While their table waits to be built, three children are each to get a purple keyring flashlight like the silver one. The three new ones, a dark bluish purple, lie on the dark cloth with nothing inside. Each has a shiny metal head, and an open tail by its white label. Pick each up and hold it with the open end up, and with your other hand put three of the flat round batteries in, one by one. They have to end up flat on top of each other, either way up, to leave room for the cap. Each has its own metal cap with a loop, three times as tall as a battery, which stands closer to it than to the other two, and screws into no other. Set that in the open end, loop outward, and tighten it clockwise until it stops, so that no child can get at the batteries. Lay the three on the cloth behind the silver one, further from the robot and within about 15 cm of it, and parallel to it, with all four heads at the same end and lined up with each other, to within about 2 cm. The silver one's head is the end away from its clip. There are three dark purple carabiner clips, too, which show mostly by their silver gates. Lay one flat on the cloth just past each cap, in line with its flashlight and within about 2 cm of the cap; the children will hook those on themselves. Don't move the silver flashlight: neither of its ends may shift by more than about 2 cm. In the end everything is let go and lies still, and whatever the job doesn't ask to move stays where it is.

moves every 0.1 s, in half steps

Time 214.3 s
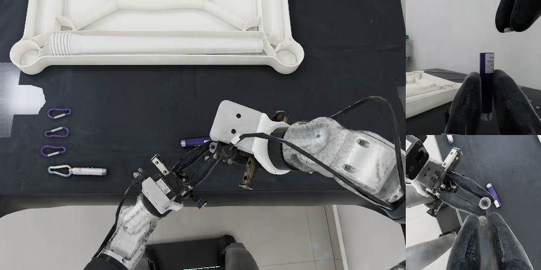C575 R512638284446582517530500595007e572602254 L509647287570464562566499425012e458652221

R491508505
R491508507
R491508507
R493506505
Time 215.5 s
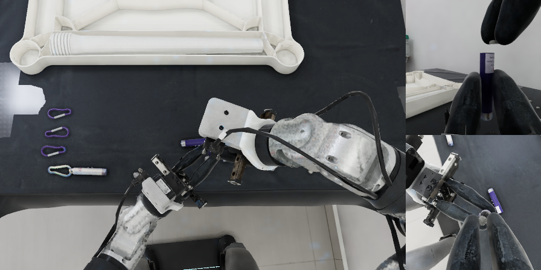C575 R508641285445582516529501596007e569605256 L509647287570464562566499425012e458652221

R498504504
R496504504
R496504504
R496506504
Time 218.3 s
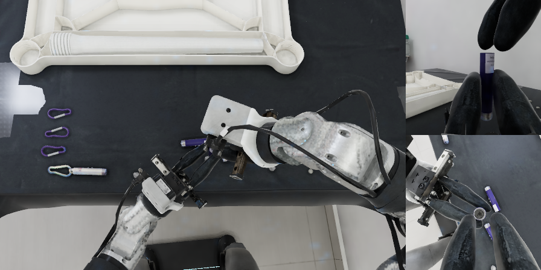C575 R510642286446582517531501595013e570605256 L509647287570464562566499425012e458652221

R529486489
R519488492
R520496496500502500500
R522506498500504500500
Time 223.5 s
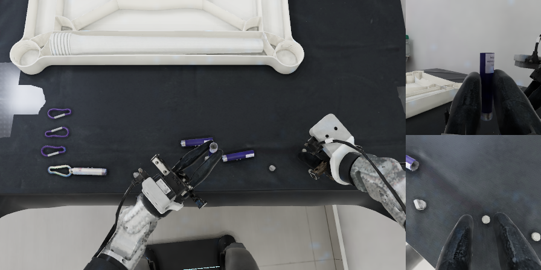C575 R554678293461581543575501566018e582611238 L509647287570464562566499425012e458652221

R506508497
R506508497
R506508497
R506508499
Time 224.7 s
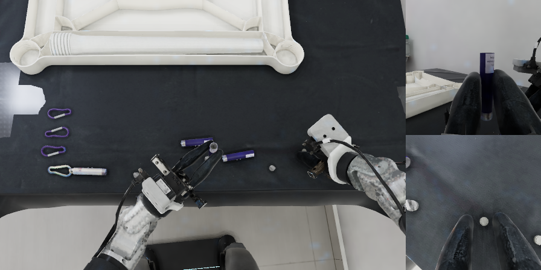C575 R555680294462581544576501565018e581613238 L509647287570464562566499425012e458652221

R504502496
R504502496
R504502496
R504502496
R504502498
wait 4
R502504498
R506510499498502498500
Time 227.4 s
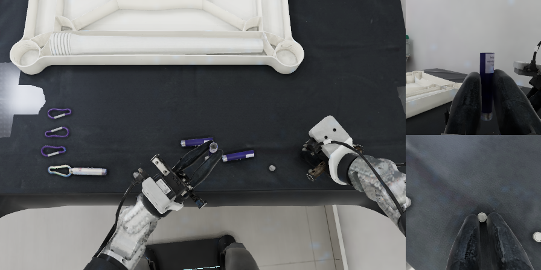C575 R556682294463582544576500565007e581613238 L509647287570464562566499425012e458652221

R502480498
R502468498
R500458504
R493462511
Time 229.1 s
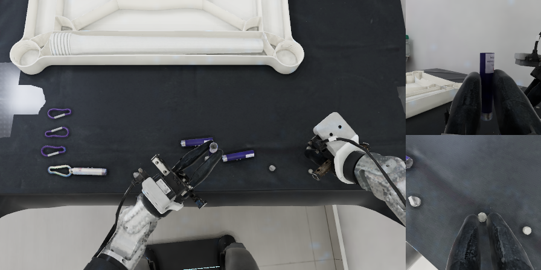C575 R556677293464582543576500565007e582609237 L509647287570464562566499425012e458652221

R482484496500494500500
R476478494500490500500
R475478492498490500500
R475480492498490500500
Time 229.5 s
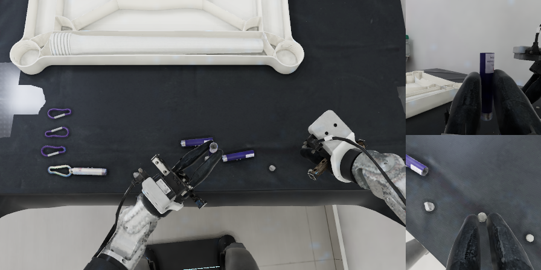C575 R553673293461582542573499569007e582607237 L509647287570464562566499425012e458652221

R475480492498490500500
R475480490498490500500
R481484492498492500500
R481484492498492500500
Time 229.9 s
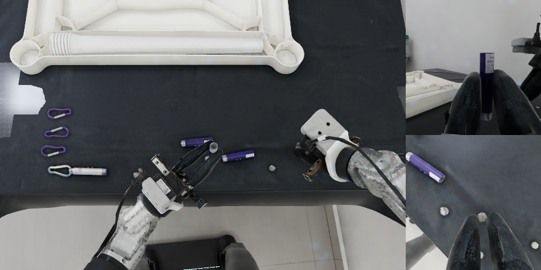C575 R549669292459582539569500573007e582605237 L509647287570464562566499425012e458652221

R478484494500492500500
R474480494500490500500
R475478492498490500500
R475478492498490500500
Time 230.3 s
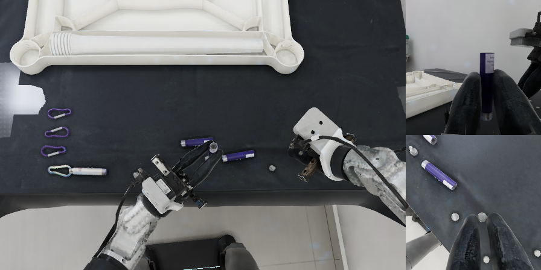C575 R544665291457582537565499576007e582604238 L509647287570464562566499425012e458652221

R475478492498490500500
R475480492498490500500
R483486492498494498500
R483486492498494498500
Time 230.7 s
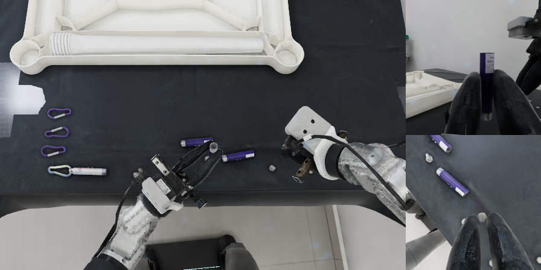C575 R541662290455582534560500580007e581603238 L509647287570464562566499425012e458652221

R479482492500492500500
R476478494500490500500
R474478494500490500500
R474478494498490500500
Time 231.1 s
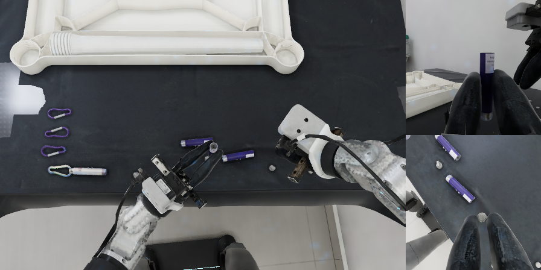C575 R537658290453582533556499583007e581602239 L509647287570464562566499425012e458652221

R471480491498490500500
R471480489498490500500
R479488492498492500500
R481486492498492500500
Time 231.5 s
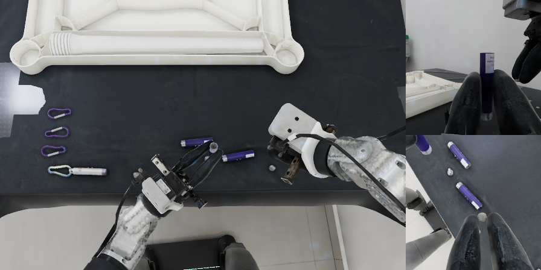C575 R533655289452582531553499585007e581602240 L509647287570464562566499425012e458652221

R476484494498490500500
R473480493500490500500
R473480491500490500500
R473480489498490500500
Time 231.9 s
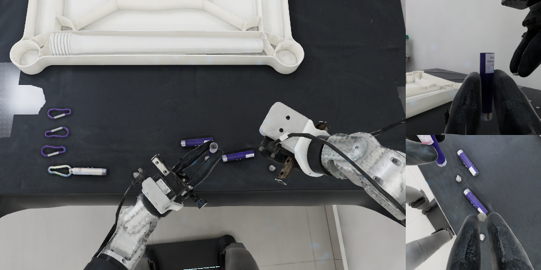C575 R529651288450582528548499588007e580602242 L509647287570464562566499425012e458652221

R473478491498488500500
R473480491498488500500
R480486494498492500500
R480488494498492500500
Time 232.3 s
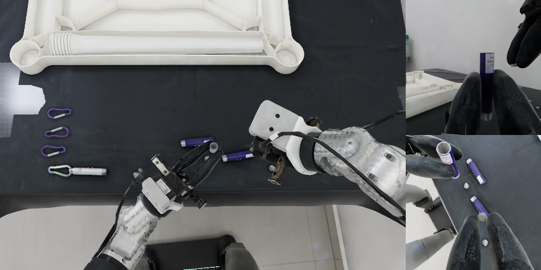C575 R525647287449582525542499591007e578602244 L509647287570464562566499425012e458652221

R476484494500492500500
R473480493500490500500
R473480491500490500500
R473480493498490500500
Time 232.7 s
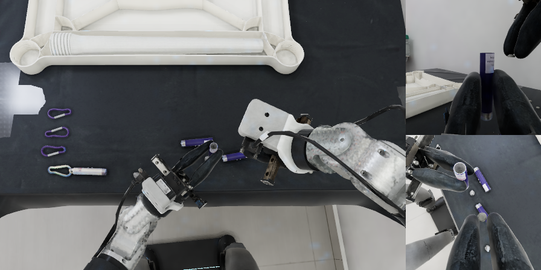C575 R521644286447582522538499593007e577602247 L509647287570464562566499425012e458652221

R473480493498490500500
R474480494498490500500
R478488496498494500500
R480494500
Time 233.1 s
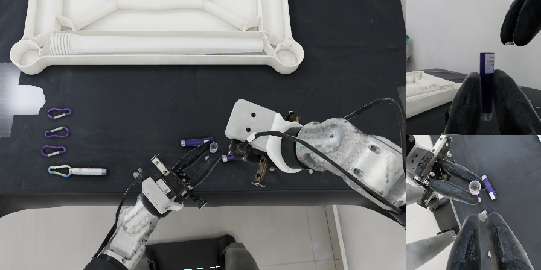C575 R516641285446582518532500595007e575602250 L509647287570464562566499425012e458652221

R480500504
R483498506
R483498506500498500500
R485498505
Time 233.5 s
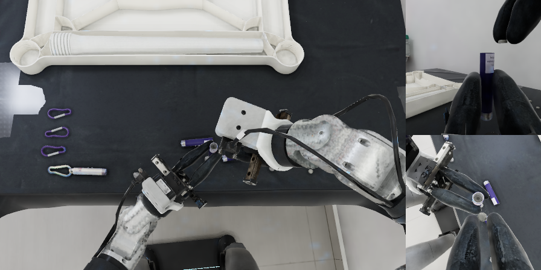C575 R513641285446582518531500595007e573603253 L509647287570464562566499425012e458652221

R485500505
R490502503
R490502503
R490502501
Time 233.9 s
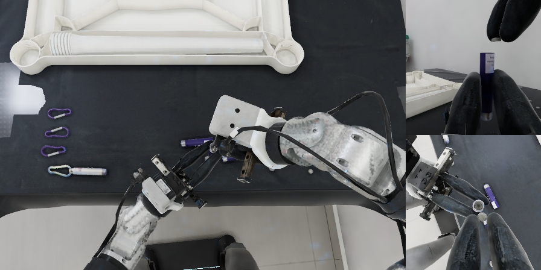C575 R511640286445582518531500595007e571603254 L509647287570464562566499425012e458652221

R490502501
R494502501
R494502501
R494504501
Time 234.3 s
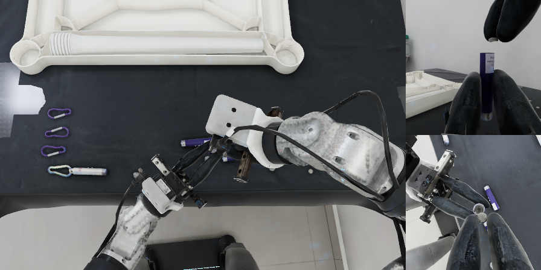C575 R510640286445582518531500595007e571604255 L509647287570464562566499425012e458652221

R494506501
R494506501
R496506502
R494508501
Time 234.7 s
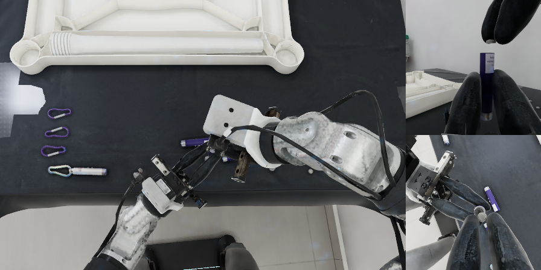C575 R510641286446582518531500595007e570604255 L509647287570464562566499425012e458652221

R494508501
R494508501
R496508502
R494508501
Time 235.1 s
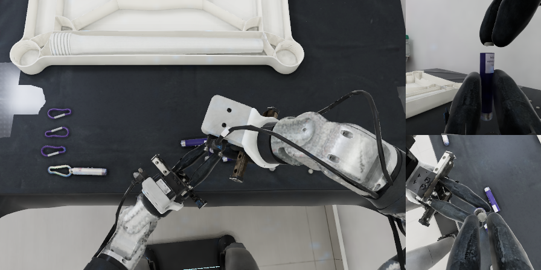C575 R509641286446582517531500595007e570604256 L509647287570464562566499425012e458652221

R494510501
R494508501
R496506502
R496504502
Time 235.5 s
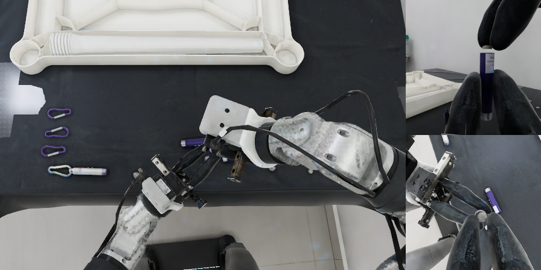C575 R509642286445582517531501595007e569605256 L509647287570464562566499425012e458652221

R498504502
R498504502
hold
hold
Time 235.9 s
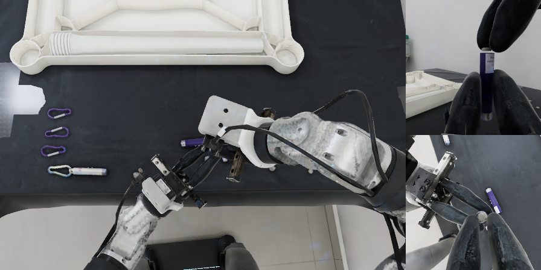C575 R508643286445582517531501595007e569605257 L509647287570464562566499425012e458652221

hold
hold
R500500500502498500507
R500500500500498500507
hold
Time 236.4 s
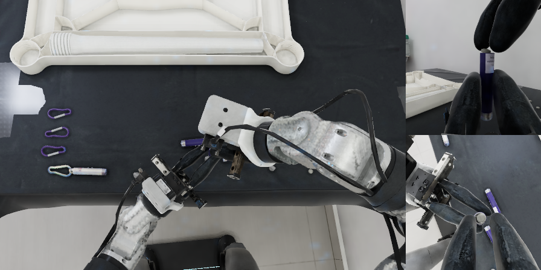C575 R508643286445582517530501595013e569605257 L509647287570464562566499425012e458652221

hold
hold
hold
hold
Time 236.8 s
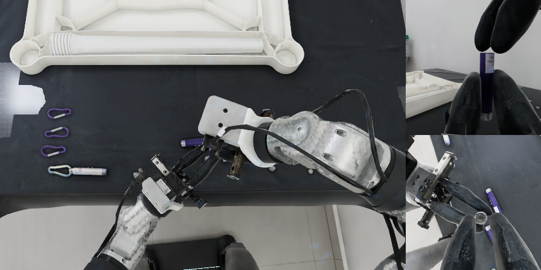C575 R508643286445582516530501595013e569605256 L509647287570464562566499425012e458652221

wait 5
R510496497
R521492492
R527488491
R525486488
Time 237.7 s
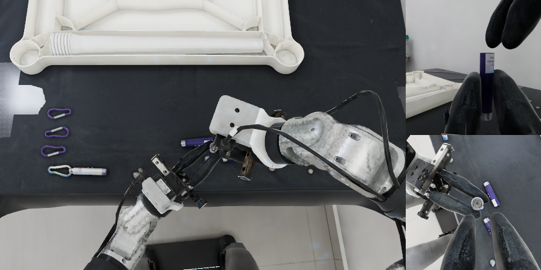C575 R513642286446583517532501595013e572603254 L509647287570464562566499425012e458652221

R517488492
R519498494502502502500
R521508492502504502500
R527512493502506500500
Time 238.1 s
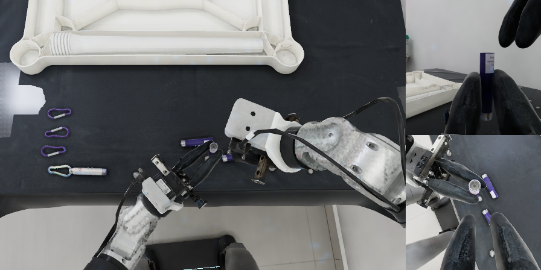C575 R517642285447583518534501594013e575602250 L509647287570464562566499425012e458652221

R523510494502506502500
R523508494502506502500
R525508494500506502500
R525508494502506502500
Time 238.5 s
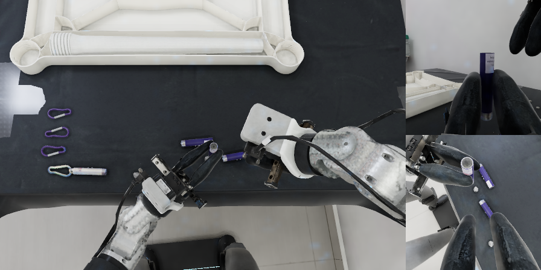C575 R523644284448583521538500592013e578601245 L509647287570464562566499425012e458652221

R516506496
R516508498502506502505
R516512500500506502505
R524518498500510502500
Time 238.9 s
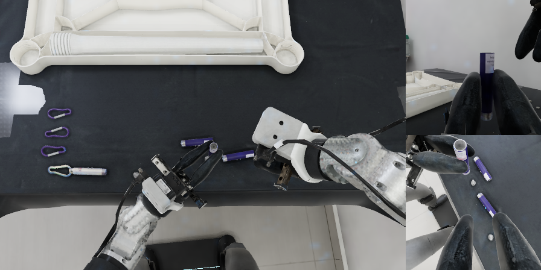C575 R526646284449583523542501591017e580600241 L509647287570464562566499425012e458652221

R524518498500510502500
R526520496502510502500
R522520496500508502500
R524520496500510502500
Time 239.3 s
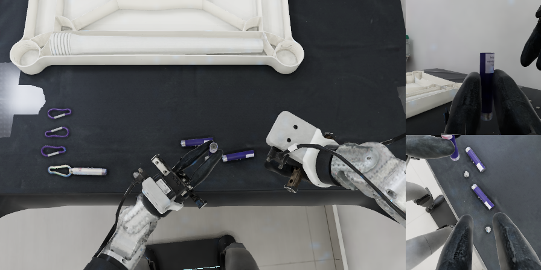C575 R531649283450582527547500588018e581598237 L509647287570464562566499425012e458652221

R522518496500510502500
R526520496500510500500
R524522496500510500500
R525524494498510500500
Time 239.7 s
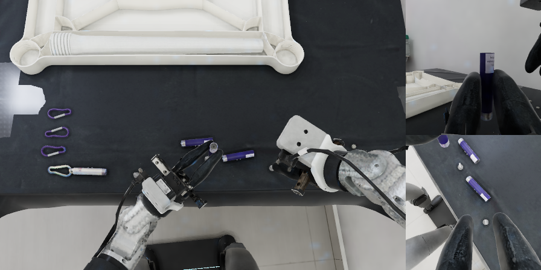C575 R535652283452582530552500585018e582596234 L509647287570464562566499425012e458652221

R527524494498510502500
R526524496500510502500
R528526499500510500500
R528526499500510500500
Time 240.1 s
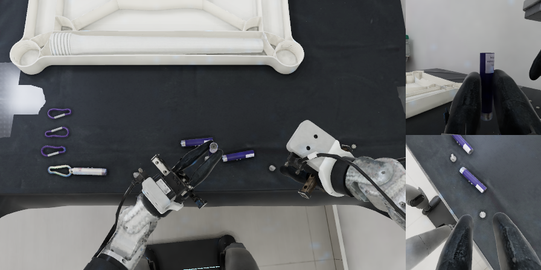C575 R539656283452582532557501582018e582595233 L509647287570464562566499425012e458652221

R528524497500510500500
R530524497500512500500
R528526497500512500500
R528528497498512500500
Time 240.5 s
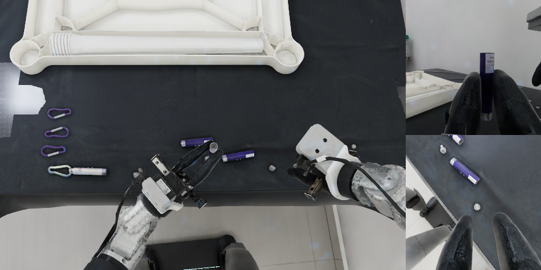C575 R544660283454582535561501579018e582595232 L509647287570464562566499425012e458652221

R528528497498510500500
R530528497498510498500
R529530495498510498500
R527530493498510500500
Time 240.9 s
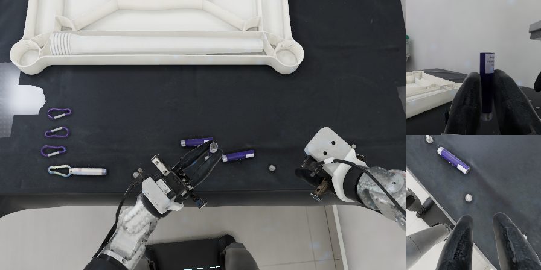C575 R548664283457582538566500575018e582596232 L509647287570464562566499425012e458652221

R527530493498510500500
R527530494498510500500
R527530494498510500500
R527530494498510500500
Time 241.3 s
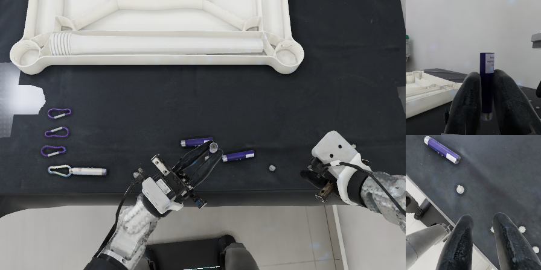C575 R552668283458582540569500572018e582597232 L509647287570464562566499425012e458652221

R525528494498510500500
R523528494498510500500
R523526492498508500500
R521524492498508500500
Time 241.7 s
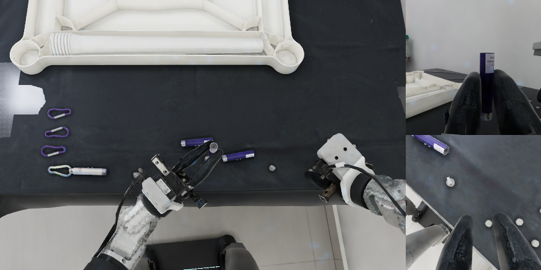C575 R555671283460581542573500569018e583599232 L509647287570464562566499425012e458652221

R519522492498506498500
R517520492498506498500
R517518492498506500500
R513518493
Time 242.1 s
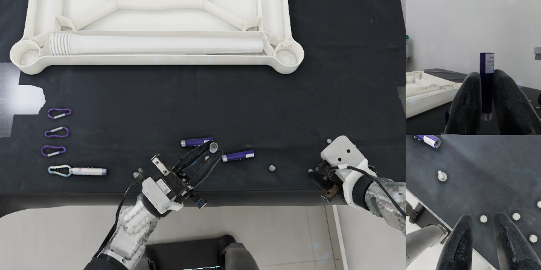C575 R557673283461581543574500567018e583600233 L509647287570464562566499425012e458652221

R509520495
R505520494
R505518492
R507516493
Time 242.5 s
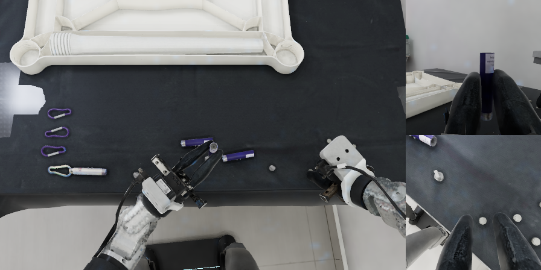C575 R557676284461581544575500567018e583603233 L509647287570464562566499425012e458652221

R507516493
R507516493
R505514490
R505514490496504498500
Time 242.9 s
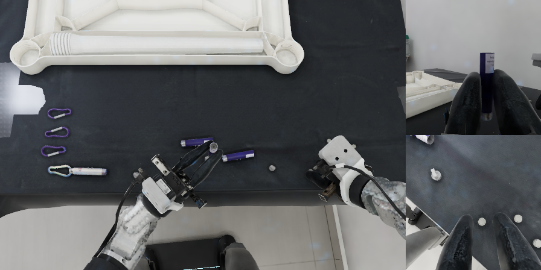C575 R557677284461581544575500566018e583604234 L509647287570464562566499425012e458652221

R505512490
R505514490
R505514490
R505514490
